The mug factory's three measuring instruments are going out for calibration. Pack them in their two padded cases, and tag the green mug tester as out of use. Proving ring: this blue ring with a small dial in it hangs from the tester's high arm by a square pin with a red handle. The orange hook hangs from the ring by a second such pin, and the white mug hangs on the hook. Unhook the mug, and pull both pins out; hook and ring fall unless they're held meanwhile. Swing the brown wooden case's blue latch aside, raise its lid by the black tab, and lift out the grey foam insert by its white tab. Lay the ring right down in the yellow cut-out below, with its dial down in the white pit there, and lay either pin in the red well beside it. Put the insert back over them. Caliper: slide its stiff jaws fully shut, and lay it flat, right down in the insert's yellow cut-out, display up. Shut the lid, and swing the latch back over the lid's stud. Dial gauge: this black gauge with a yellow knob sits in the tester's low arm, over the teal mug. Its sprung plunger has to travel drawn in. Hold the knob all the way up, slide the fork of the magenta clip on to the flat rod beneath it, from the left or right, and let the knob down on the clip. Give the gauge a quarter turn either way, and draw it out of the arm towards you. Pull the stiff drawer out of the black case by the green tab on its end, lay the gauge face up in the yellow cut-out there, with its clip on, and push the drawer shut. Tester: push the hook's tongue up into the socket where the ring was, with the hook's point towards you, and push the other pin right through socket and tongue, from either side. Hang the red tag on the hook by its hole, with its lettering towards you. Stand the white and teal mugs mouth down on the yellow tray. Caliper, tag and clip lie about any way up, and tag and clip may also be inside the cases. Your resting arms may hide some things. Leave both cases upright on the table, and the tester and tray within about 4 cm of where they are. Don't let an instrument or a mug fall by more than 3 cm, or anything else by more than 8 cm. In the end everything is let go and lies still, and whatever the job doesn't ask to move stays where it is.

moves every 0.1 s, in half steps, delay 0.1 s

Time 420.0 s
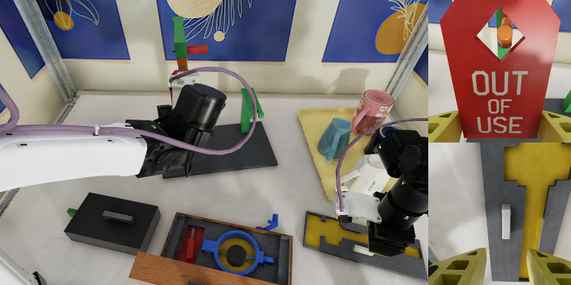C546 R579634310500600499532501595030 L482594373486529595599501514058

L509506515504504494490
L507506514504504494490
L507506516504504496490
L507506516502506496490
L507506516502506496490
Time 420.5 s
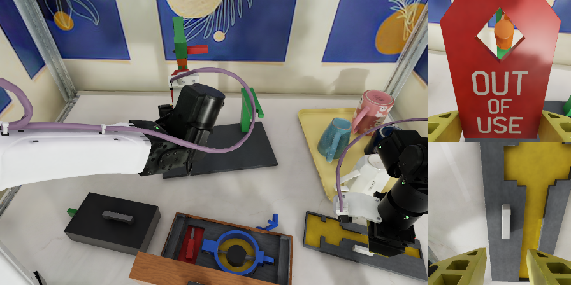C546 R579634310500600499532501595030 L482596376486529595599501514058

L507510512502504496490
L509512509502504496490
L509514507
L508510505
L506510502
